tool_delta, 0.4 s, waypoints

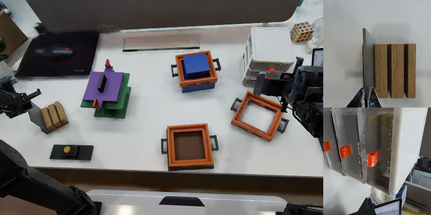R 341 586 415, 16 53 83, 10 -85 52, 0. L -554 610 361, -19 93 32, 86 0 51, 2. Camera 742, -9 87 48, 99 11 0

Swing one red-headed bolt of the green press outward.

R500500500 L501499501500501500512
